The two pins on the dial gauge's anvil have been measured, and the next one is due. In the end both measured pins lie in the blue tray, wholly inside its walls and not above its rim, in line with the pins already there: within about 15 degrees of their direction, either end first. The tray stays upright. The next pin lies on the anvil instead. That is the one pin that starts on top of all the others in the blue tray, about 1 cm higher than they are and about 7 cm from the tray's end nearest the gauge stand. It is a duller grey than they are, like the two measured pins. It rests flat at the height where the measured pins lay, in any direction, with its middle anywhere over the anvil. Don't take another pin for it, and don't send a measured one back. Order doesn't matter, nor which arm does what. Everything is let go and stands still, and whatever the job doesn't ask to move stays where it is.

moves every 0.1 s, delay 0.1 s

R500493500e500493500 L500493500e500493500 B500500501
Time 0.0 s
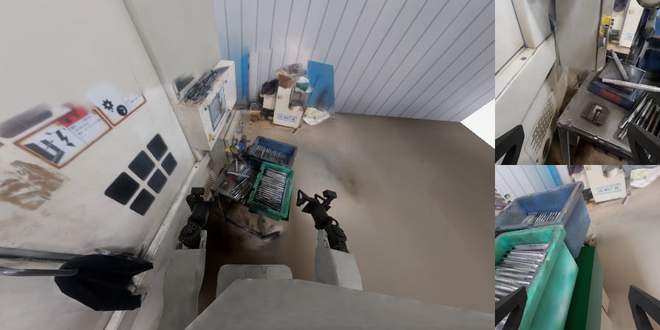C553 R571652324498535594594534489089e547641168 L452650327501533594600498499089e458643167 E500553

R502486500e500487501 L499487500e500486500
R502480501e500480501 L499481500e500480500
R502477501e500478501 L499478500e500477500
R502476500e500477501 L499478500e500477500
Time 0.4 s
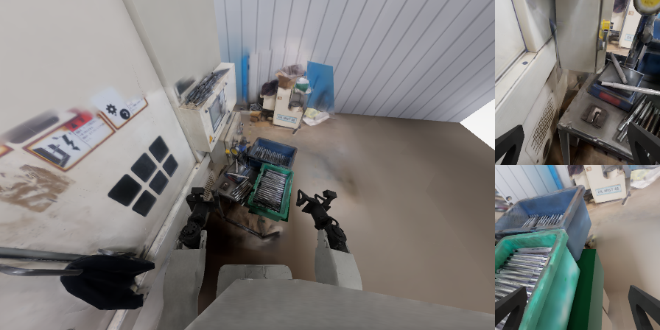C553 R571653330498535594594534489089e546642173 L452651332501533594600498499090e457643173 E500553

R502476500e500477501 L499478500e500477500
R502476501e500477501 L499477500e500477500
R502476501e500477501 L499477500e500476500
R502476501e500477501 L499477500e500476500
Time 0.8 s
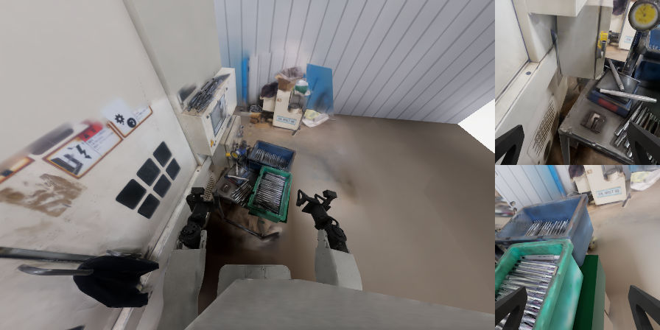C553 R576650327497535594594534490089e553640170 L457648328501533594600498500090e464641169 E500553

R502476500e500477501 L499477500e499477500
R502476500e500477501 L499477500e499477500
R501477500e500477500 L500477500e500477500
R501476501e500477501 L500477500e500476500
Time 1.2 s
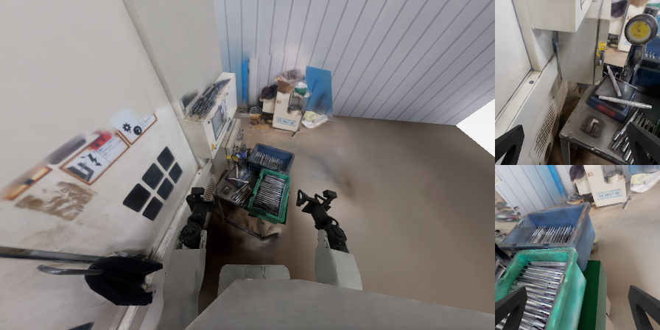C553 R573647323497535594594534490089e550636166 L454645324500533594600498500090e461638165 E500553

R501476501e500476501 L500477500e500476500
R501476500e500476500 L500477500e500476500
R501477500e500477500 L500477500e500477500
R501476500e500477500 L500477500e500477500
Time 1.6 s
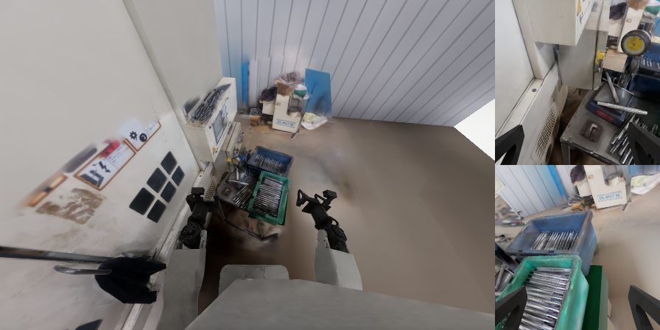C553 R575649321497535594594534491089e553639164 L456647322500533594600498501090e464640162 E500553

R501476501e500477501 L500477500e500477500
R501477500e500477501 L500477500e500476500
R501477500e500476500 L500477500e500476500
R501477500e500477500 L500477500e500477500
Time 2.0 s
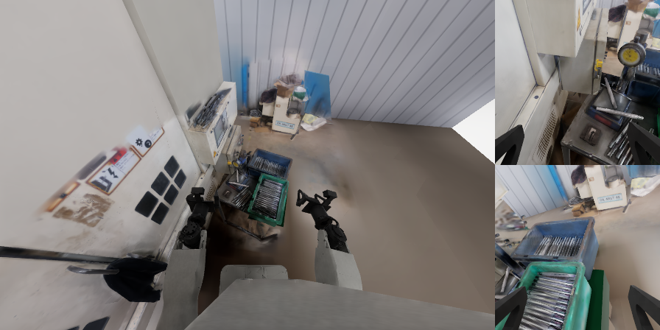C553 R573653323497535594594534490089e550643166 L454651324500533594600498500090e461644165 E500553

R501476501e500477501 L500477500e500477500
R501476501e500477501 L500477500e500477500
R501476500e500476501 L500476500e500476500
R501477500e500476500 L500476500e500476500
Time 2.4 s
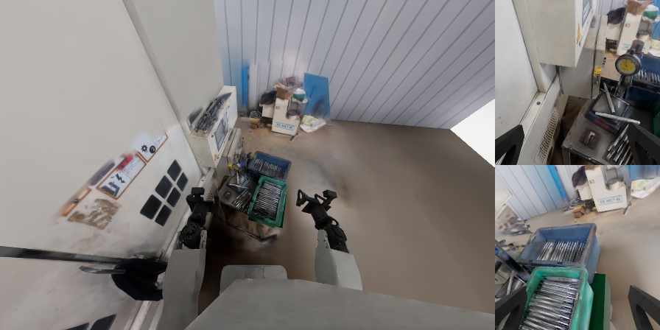C553 R572652325497535594594534491089e550641168 L453650325500533594600498501090e461642166 E500553

R501477500e500477500 L500477500e500477500
R501476501e500477501 L500477500e500477500
R501476501e500477501 L500477500e500477500
R501476500e500477501 L500476500e500476500
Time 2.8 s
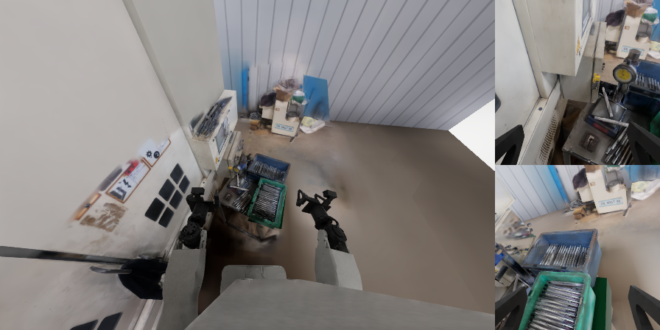C553 R572652325498535594594534490089e548642168 L453650326501533594600498500090e459643167 E500553

R502477500e500476500 L500476500e500477500
R502477500e500477500 L500477500e500476500
R501476501e500477501 L500477500e500477500
R501477500e500478500 L500477500e500478500
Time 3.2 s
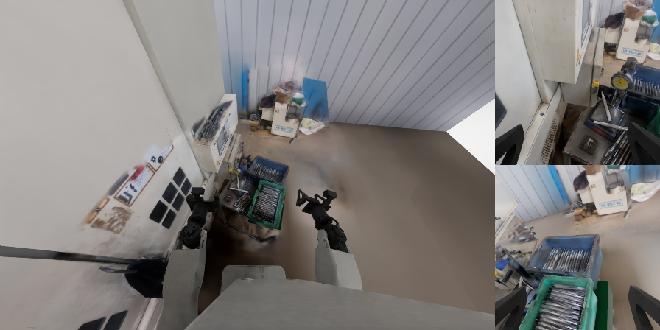C553 R574651325497535594594534490089e551641168 L455649326500533594600498500090e462642166 E500553

R501485500e500485500 L500484500e500485500
R501492500e500491500 L500491500e500491500
R501496501e500496501 L500497500e500496500
R501497501e500497501 Le500497500
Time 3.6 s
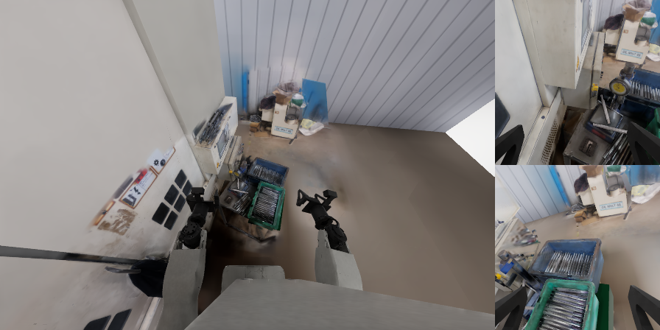C553 R572652325497534594594534491089e549642168 L453650326500533594600498501090e460643166 E500553

R501498500e500498500 Le500498500
L500497500
L500498500
R500498500
R500498500
R500498500 L500498500
R500497500 L500497501
R500498500 L500498500
hold
R500498500 L500498500
R500498500 L500498500
R500498500 L500497500
R500498500 L500498500
R500498500 L500498500
R500498500 L500498500
R501498500 L500498500
R500498500 L500498500
R500498500 L500498500
R500498500 L500498500
R500498500 L500498500
R500498500 L500498500
R500498500 L500498500
R500498500 L500498500
R500498500 L500498500
R500498500 L500498500
R500498500 L500498500
R500498500 L505498494
R500498500 L511498487
R500498500 L519498477
R500498500 L524499470e501481468
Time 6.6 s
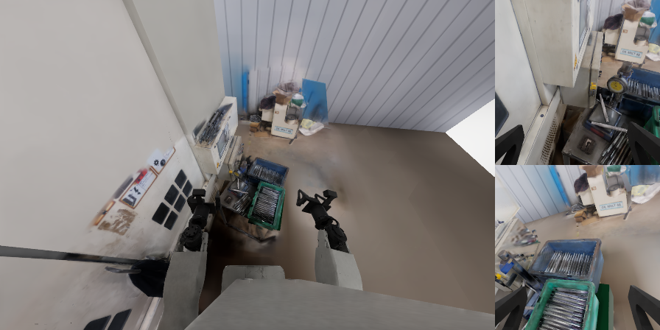C553 R572652325497534594594534491089e549642168 L455650323500533594600499500090e461642163 E500553

R500498500 L521500472e496482471
R500498500 L516501478
R500498500 L506499489
R500498500 L503497496
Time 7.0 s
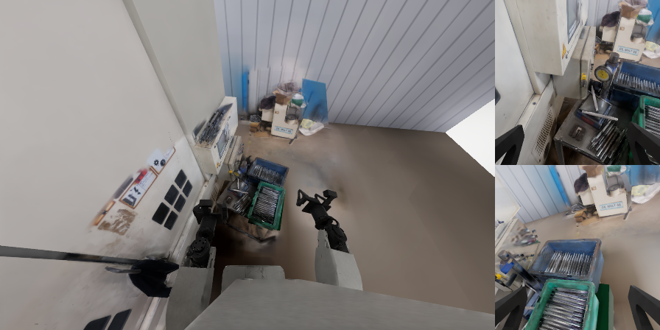C553 R572652325497534594594534491089e549642168 L463651313500534594600498500090e461636154 E500553

R500498500 L500496500
R500498500 L500496500
R500498500 L500497500
R500498500 L500497500
R500498500 L500497501
R500498500 L500497501
R500498500 L500498500
R500498500
R500498500
R500498500 L500498500
R500498500 L500498500
R500498500 L500498500
R500498500 L500498500
R500498500
R500498500 L500498500
R500498500
R500498500
R500498500 L500498500
R500498500 L500498500
R500498500 L500498500
R500498500 L500498500
R500498500 L500498500
R500498500
R500498500 B505502500
R500498500 B509504500
R500498500 L500498500 B514506500
R500498500 L500498500 B517508500
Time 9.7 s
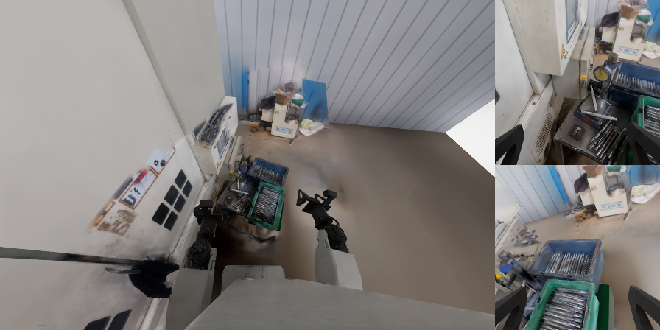C553 R572652327497534594594534491089e549642170 L463651315500534594600498500090e461636155 E500553

R500497500 B518509500
R500498500 L500498500 B518509500
R500498500 B518509500
R500498500 L500498500 B517509500
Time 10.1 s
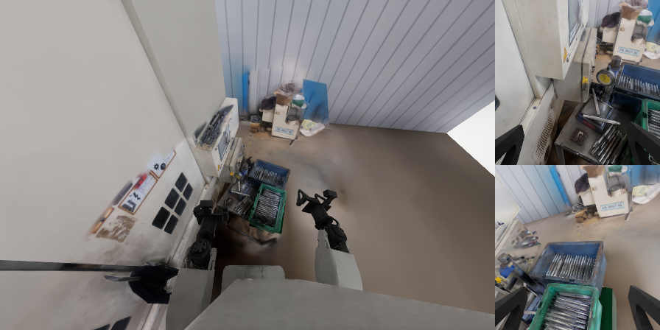C553 R576655327497534594594534491089e553645170 L468654315500534594600498500090e466638154 E500553

R500498500 L500498500 B517509500
R500498500 L500498500 B517509500
R500498500 B518509500
R500498500 L500498500 B518509500
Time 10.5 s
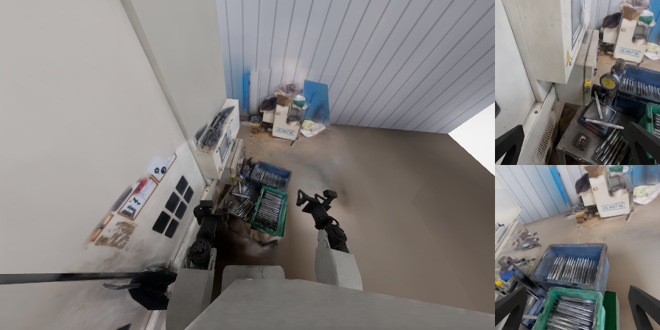C553 R573653324497534594594534491089e551643167 L464652312500534594600498501090e463637152 E500553

R500498500 L500498500 B518509500
R500498500 B518509500
R500498500 L500498500 B518509500
R500498500 L500498500 B518509500
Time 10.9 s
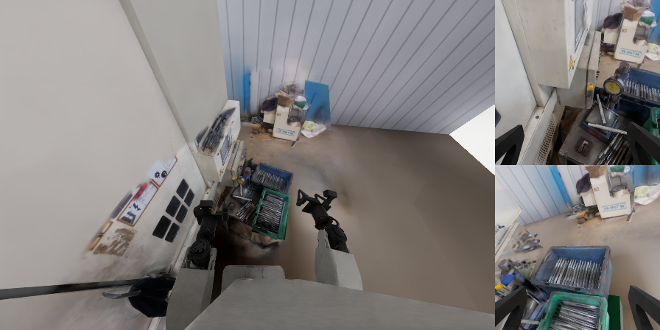C553 R573652327498534594594534490089e549642170 L464651315501534594600498500090e461636155 E500553

R500498500 L500498500 B518509500
R500498500 L500498500 B518509500
R500498500 L500498500 B517509500
R500498500 L500498500 B517509500
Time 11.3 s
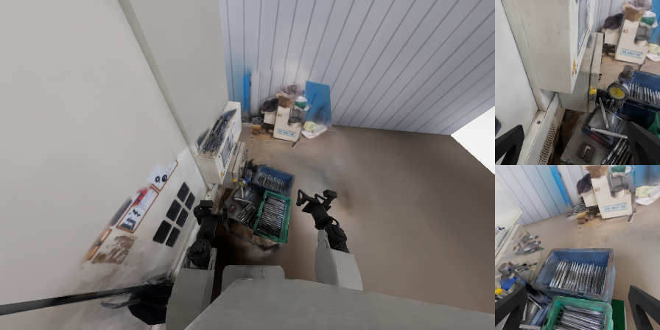C553 R572650324497534594594534491089e549640167 L464649312500534594600498500090e461634152 E500553

R500498500 L500498500 B517509500
R500498500 L500498500 B518509500
R500498500 L500498500 B518509500
R500498500 L500498500 B518509500
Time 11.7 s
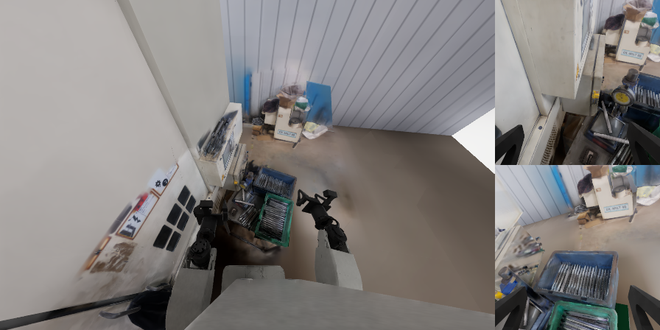C553 R573653324498534594594534490089e549643167 L465652313501534594600498500090e461637153 E500553

R500498500 L500498500 B518509500
R500498500 L500498500 B518509500
R500498500 L500498500 B518509500
R500498500 L500498500 B518509500
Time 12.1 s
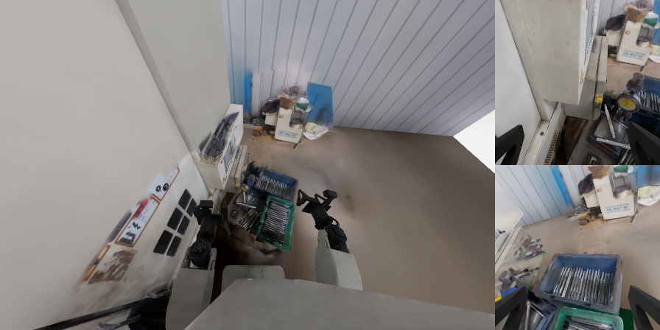C553 R575650328499534594593534489089e548640171 L466649318502534594600498498090e460634158 E500553

R500498500 L500498500 B518509500
R500498500 L500498500 B517509500
R500498500 L500498500 B517509500
R500498500 L500498500 B517509500
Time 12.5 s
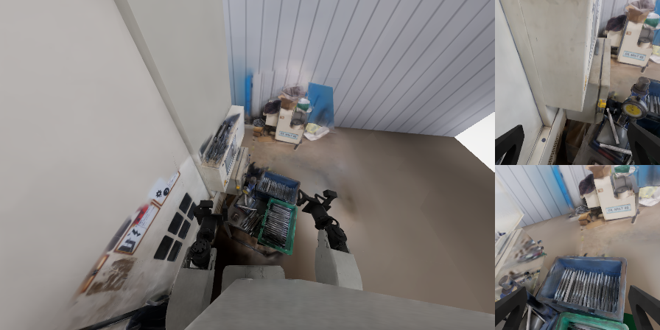C553 R576654328497534594594534491089e553644171 L467653316500534594600498500090e465638156 E500553

R500498500 L500498500 B518509500
R500498500 L500498500 B513507500
R500498500 L500498500 B509505500
R500498500 L500498500 B505503500
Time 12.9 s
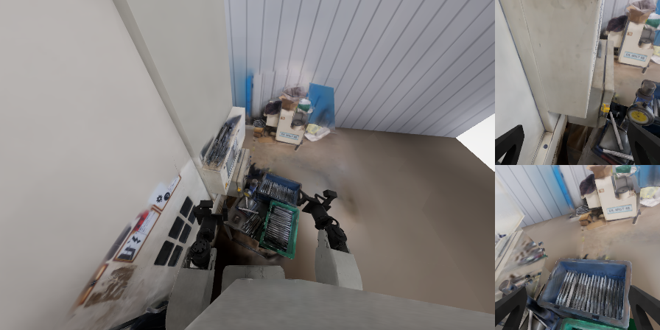C553 R574651326497534594594534491089e551641169 L465650314500534594600498500090e463635154 E500553

R500498500 L500498500
R500498500 L500498500
R500498500 L500498500
R500498500 L500498500
R497501499498496499460 L500498500
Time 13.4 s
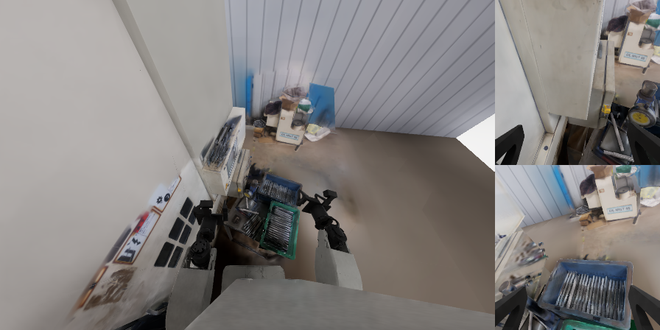C554 R575654319497534594594534491089e554644162 L467652307500534594600498501090e465637146 E500553

R493503499497492498460 L500498500
R491506498495488496460e551503496 L500498500
R490509498494486495472e560503498 L500497500
R485513497492482493487e567502502 L500498500
